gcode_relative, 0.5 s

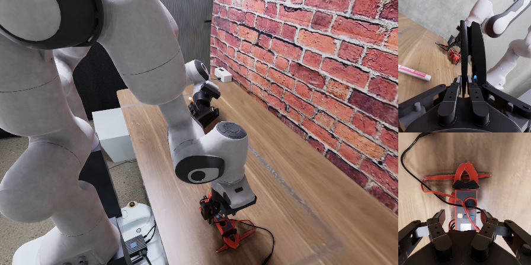R 367 -349 41, -1 0 -100, -100 0 1, 68. L 474 25 121, -46 -87 -16, -77 30 56, 11. Camera 120 -705 688, 34 72 -61, 90 -43 0

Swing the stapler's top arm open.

T1 G91 G1 X0.1 Y0.9 Z42.4 A-0.6 B-0.4 C1.5 S67.7
T2 G91 G1 X0.1 Y-0.3 Z0.1 A0.0 B0.0 C0.0 S0.0
